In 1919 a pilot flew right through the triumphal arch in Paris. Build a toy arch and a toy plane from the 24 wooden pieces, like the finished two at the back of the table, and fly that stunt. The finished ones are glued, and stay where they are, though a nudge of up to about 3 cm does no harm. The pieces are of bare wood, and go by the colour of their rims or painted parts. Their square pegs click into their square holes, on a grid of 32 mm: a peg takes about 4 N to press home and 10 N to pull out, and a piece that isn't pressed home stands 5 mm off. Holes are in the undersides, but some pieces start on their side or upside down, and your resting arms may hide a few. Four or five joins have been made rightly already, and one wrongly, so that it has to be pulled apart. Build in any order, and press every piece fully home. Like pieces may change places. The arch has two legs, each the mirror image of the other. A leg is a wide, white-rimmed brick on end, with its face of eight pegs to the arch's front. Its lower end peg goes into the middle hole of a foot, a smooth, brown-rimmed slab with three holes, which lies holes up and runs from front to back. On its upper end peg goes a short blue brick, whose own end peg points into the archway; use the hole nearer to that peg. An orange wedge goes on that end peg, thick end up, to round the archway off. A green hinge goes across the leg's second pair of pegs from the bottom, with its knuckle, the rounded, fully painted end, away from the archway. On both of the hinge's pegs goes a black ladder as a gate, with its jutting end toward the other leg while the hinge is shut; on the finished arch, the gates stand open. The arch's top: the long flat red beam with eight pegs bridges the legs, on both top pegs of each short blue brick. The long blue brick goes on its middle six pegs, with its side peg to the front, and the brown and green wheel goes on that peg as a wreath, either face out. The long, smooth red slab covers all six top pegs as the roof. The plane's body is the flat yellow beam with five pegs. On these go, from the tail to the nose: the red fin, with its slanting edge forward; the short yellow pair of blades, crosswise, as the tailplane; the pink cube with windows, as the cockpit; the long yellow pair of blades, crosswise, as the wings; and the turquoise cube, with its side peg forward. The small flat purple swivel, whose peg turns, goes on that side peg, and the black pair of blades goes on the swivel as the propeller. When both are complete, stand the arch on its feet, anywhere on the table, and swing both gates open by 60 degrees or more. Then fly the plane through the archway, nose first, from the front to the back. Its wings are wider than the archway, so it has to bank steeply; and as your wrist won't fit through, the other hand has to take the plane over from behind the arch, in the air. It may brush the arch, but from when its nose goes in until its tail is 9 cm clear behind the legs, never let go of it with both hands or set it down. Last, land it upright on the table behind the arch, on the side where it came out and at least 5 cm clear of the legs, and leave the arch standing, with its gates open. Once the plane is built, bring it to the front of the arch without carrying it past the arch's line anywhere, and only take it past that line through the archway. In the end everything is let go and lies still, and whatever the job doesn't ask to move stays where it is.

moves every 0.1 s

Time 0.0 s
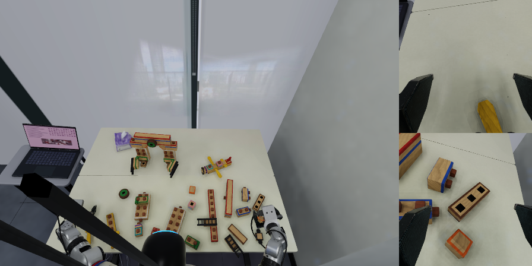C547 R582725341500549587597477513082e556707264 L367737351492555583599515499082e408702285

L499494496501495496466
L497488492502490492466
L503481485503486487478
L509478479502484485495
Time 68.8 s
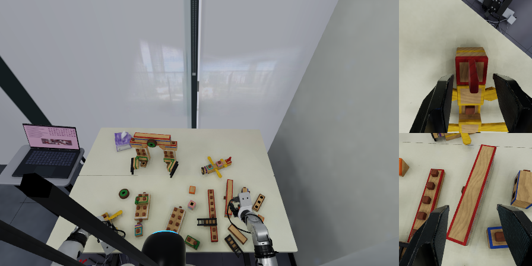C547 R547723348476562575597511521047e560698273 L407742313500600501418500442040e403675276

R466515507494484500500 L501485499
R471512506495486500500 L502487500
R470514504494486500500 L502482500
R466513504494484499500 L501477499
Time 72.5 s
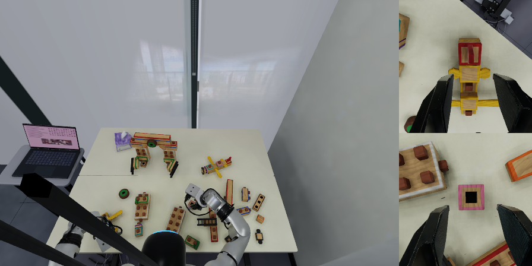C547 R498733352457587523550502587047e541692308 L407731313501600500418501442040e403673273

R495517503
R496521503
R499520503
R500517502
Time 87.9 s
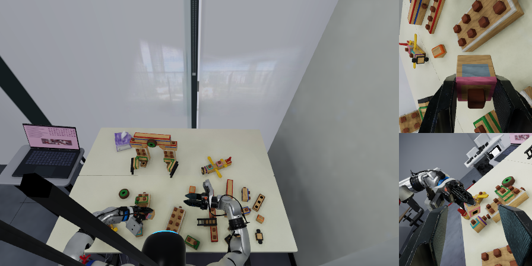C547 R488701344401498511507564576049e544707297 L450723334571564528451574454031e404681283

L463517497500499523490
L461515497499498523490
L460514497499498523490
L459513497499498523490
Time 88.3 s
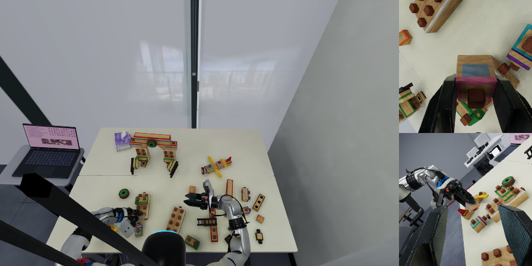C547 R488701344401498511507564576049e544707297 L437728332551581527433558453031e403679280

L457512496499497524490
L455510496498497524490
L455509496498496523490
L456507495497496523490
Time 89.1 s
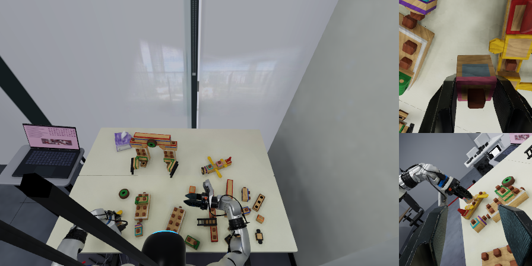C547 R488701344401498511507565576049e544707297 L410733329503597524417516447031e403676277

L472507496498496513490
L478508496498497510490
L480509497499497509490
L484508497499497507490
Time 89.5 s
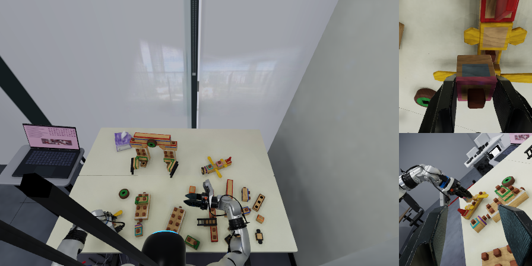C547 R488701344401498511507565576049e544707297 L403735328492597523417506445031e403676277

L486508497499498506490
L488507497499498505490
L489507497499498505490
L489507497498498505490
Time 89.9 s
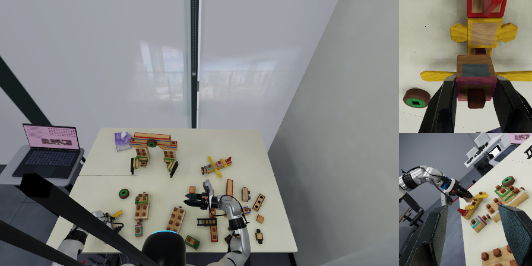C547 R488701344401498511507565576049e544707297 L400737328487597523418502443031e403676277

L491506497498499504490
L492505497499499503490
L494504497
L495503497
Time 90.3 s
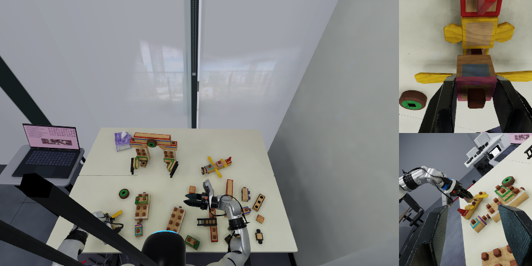C547 R488701344401498511507565576049e544707297 L399738327485596522417500444031e403677277

L496502498
L495502497
L496502498
L497501499
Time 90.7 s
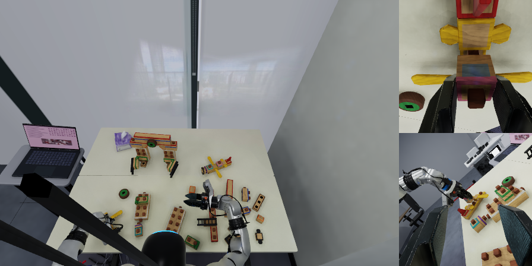C547 R488701344401498511507565576049e544707297 L398738327484596522418499443031e403677277

hold
hold
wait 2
L500504500
L500507500501499500490
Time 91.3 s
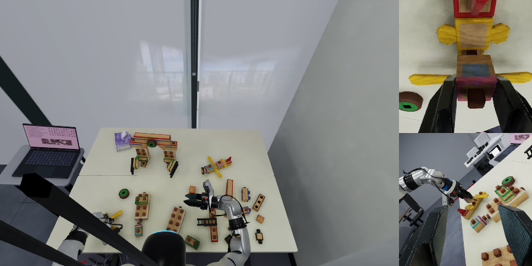C547 R488701344401498511507565576049e544707297 L398739327483596522418499442031e403677277

L500506500
L502505501
L501504501
L501504501
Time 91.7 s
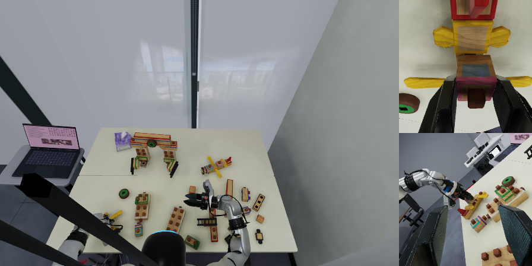C547 R488701344401498511507565576049e544707297 L397741327483596522419499442031e403677276

L502504501
L502503501
L502503500
L502502500
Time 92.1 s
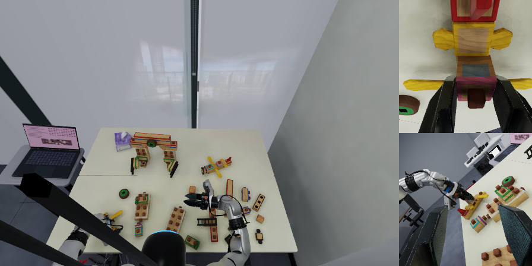C547 R488701344401498511507565576049e544707297 L397741327483596522419499441031e403677277

L502502500
L502502501
L502502501
L502502501
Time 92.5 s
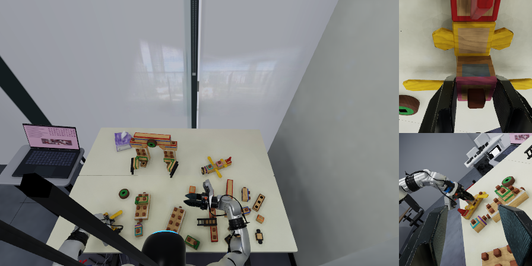C547 R488701344401498511507565576049e544707297 L397741327483596523419499442031e403678277

L502502500
L502502500
L502502500
L502503500
L502503500
L502504500
L502504500
L502504500
L502504500
L502504500
L502504500
L502504500
L502504500
L502504500
L502504500
L502504500
L502504500
L502504500
L502504500
L502504500
L502498500
L501491500
L501493500
L501496502
L499499502
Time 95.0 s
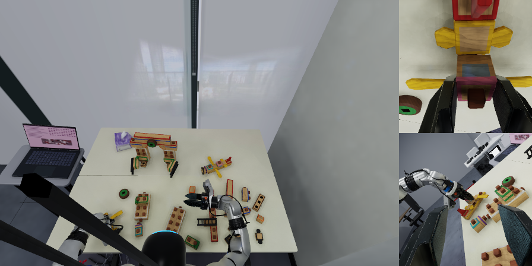C547 R488701344401498511507565576049e544707297 L398741327484596522418499443031e403677277

L499501502
L499500501
hold
L499498501
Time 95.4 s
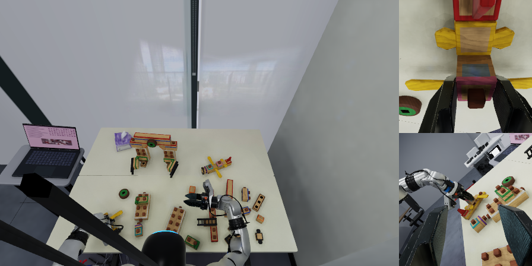C547 R488701344401498511507565576049e544707297 L398741327484596522418499442031e403678277

L499498501
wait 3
L500500500
L501501499501499500490
L501502499
L501502499
L501502499
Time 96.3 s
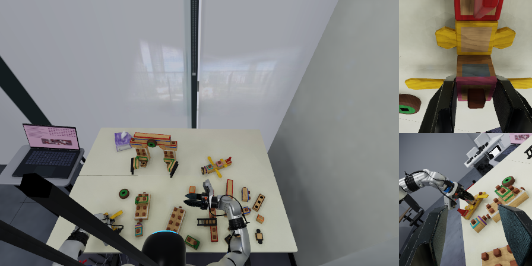C547 R488701344401498511507565576049e544707297 L398741327483596523419500442031e403677277

L501502499
L500502499
L500502499
L500502499
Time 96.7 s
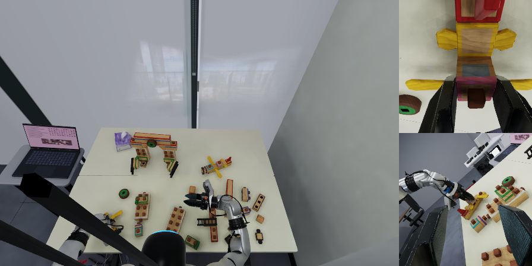C547 R488701344401498511507565576049e544707297 L398741327484596523419500442031e403677277

L500502499
hold
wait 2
L501501500
L501502500
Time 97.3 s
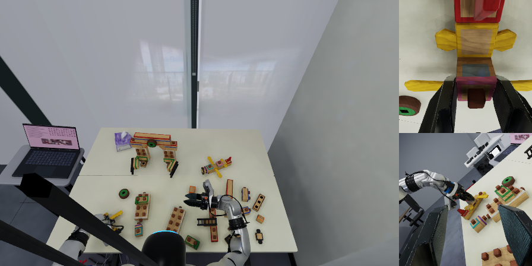C547 R488701344401498511507565576049e544707297 L398742327484596523419500441031e403678277

hold
L500502500
hold
hold
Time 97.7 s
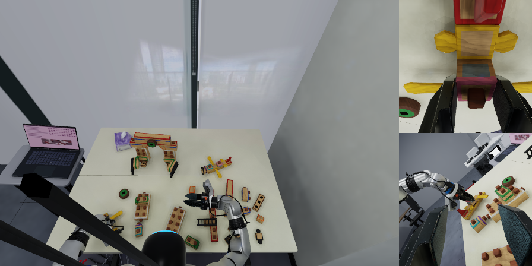C547 R488701344401498511507565576049e544707297 L398742327484596523419500442031e402678277

hold
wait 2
L501504499
L501507499
L501506499
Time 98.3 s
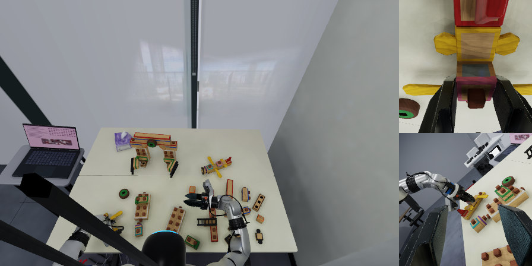C547 R488701344401498511507565576049e544707297 L398743327484596523419500441031e402678277

L502505498498501500490
L503505496498502499490
L503505496
L502503498
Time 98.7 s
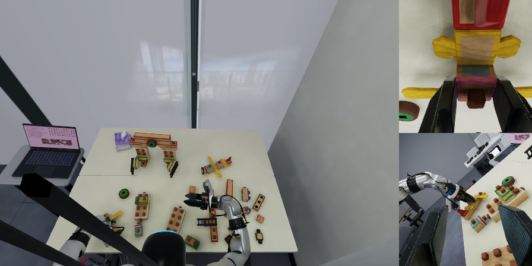C547 R488701344401498511507565576049e544707297 L398744326484596523419500442031e402678277

L502503498
L502503497
L501502499
L500502500500500500490
L499499501
L500497501
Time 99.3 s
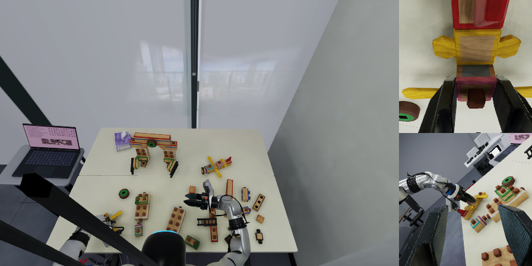C547 R488701344401498511507565576049e544707297 L398744326484596523418500442031e402678277

L500497501
L500497501
L500498501
L500498501
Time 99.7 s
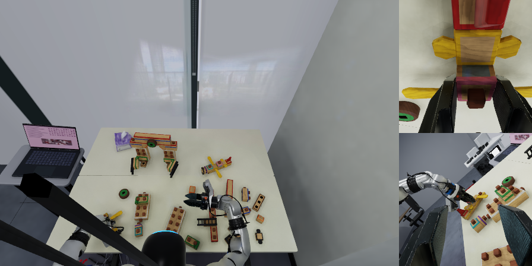C547 R488701344401498511507565576049e544707297 L398744326484596523418500442031e402678277

L501498501
L500498501
L500498501
L501498501
hold
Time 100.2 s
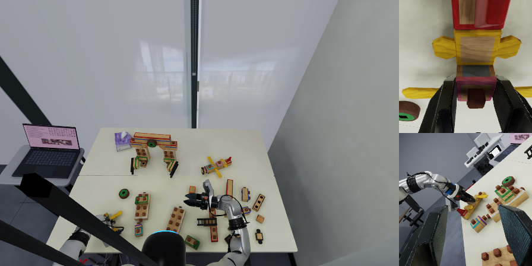C547 R488701344401498511507565576049e544707297 L398744326484596523418500442031e402678277

hold
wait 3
R501502500504500495500 L500502500
R503503501507499491500 L500503500
R506507500511499485500 L500503500500499500514
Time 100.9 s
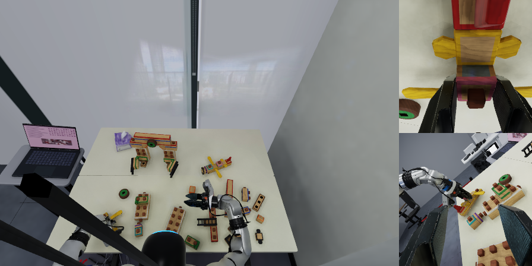C547 R489702344401501511509562578049e545706297 L398743327484596523419500442031e402678277

R507509500513498483500 L500503499500500500511
R509512499514497481500 L501496498500500500509
R510513499515496481500 L502489497
R512515499515496481500 L502480496
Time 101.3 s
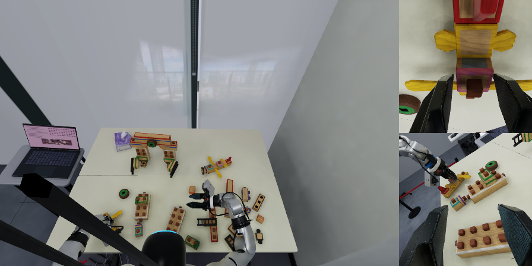C547 R492705343402520509518547586049e548702297 L398742327483596524419501441041e402677276

R513516498514495481500 L503476496
R514515498513495481500 L501469497498501500500
R515514498512495481500 L499464498
R512510499509496486500 L498471499498501501500
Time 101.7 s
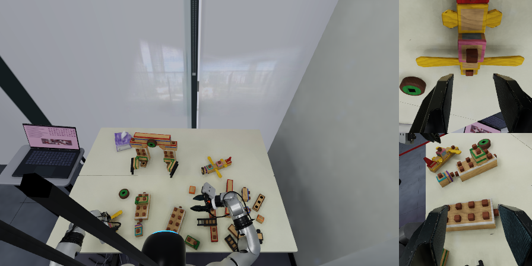C547 R497711342409541507520529594049e551698296 L397729327482595524419500442041e403674274

R514512498509495485500 L486477496499500500500
R518514497509494483500 L476481496499500498500
R523517495510492480500 L479487496
R524517494509492479500 L488495497
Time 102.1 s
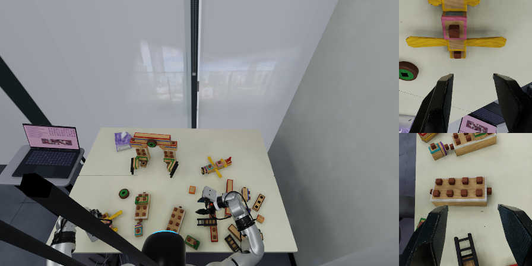C547 R503716340418557505517516597049e553695295 L391723326483596524419501441041e403674275

R526518493509491479500 L497502498
R528519492508491479500 L499502499
R528520492506490479500 L500503500
R527519492504492481500 L501502500
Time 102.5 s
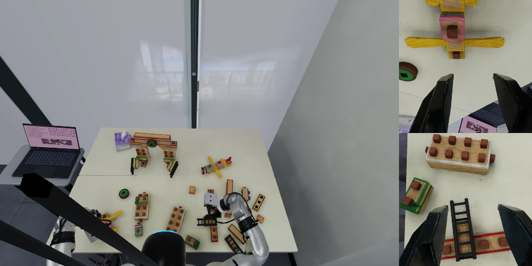C547 R511722337433574501508506600049e555692292 L391723326484596523419501441041e403674275

R522516493503494485500 L500502500
R518513495503495489500
R515513496502496491500
R514511497501497492500e503491497
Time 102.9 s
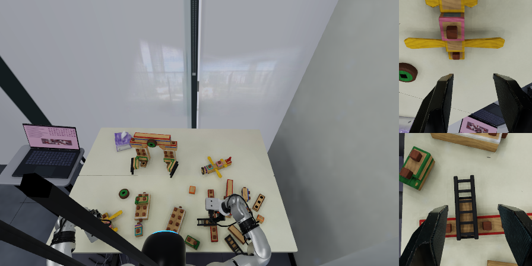C547 R516727334442582498501503600049e556690291 L391723326484596523419500441041e403674275

R513509498501498493500e503490498
R510508498501499494500
R507508498500499496500
R508506499501499496500
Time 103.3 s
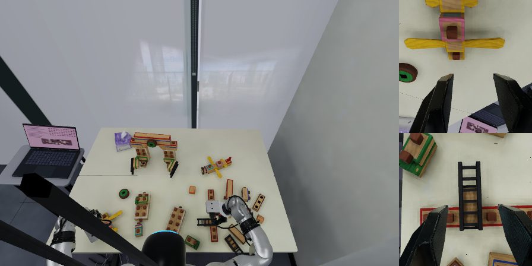C547 R518729333447585496498503600049e557688290 L391723326484596523419500442041e403674275

R510507500501499495500
R509506500501499496500
R508503501501500497500
R506502502
